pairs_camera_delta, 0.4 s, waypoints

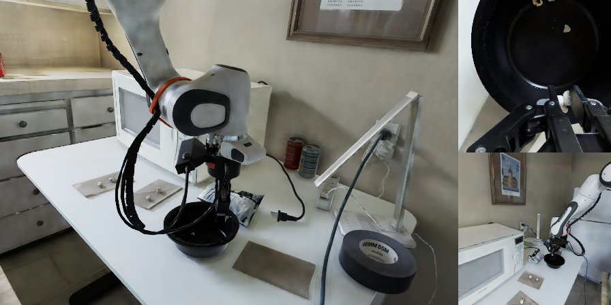R -21 152 690, -7 93 37, -6 -38 92, 20. Camera 471, 8 -93 -37

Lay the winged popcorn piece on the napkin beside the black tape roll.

position x=-9 y=-31 z=-16 rotation rx=-0.4 ry=-0.1 rz=+0.7 grip=-1
